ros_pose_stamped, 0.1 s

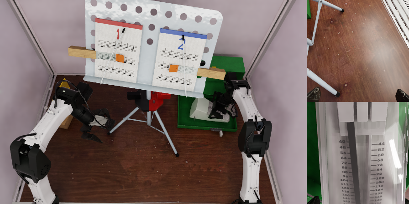R 489 -319 70, 8 35 -93, -97 26 1, 93. L 294 186 206, -23 -60 -76, -94 34 1, 94. Camera -123 -12 1113, 53 0 -85, 1 -100 1
right_pose: {position: {x: 0.4886, y: -0.3190, z: 0.0700}, orientation: {x: -0.599, y: 0.780, z: 0.116, w: 0.139}}
right_gripper: {position: 0.0935}
left_pose: {position: {x: 0.2938, y: 0.1857, z: 0.2061}, orientation: {x: 0.540, y: -0.768, z: 0.194, w: 0.284}}
left_gripper: {position: 0.0937}

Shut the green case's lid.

right_pose: {position: {x: 0.4852, y: -0.3254, z: 0.0707}, orientation: {x: -0.601, y: 0.782, z: 0.106, w: 0.125}}
right_gripper: {position: 0.0946}
left_pose: {position: {x: 0.2937, y: 0.1855, z: 0.2059}, orientation: {x: 0.540, y: -0.768, z: 0.193, w: 0.285}}
left_gripper: {position: 0.0946}
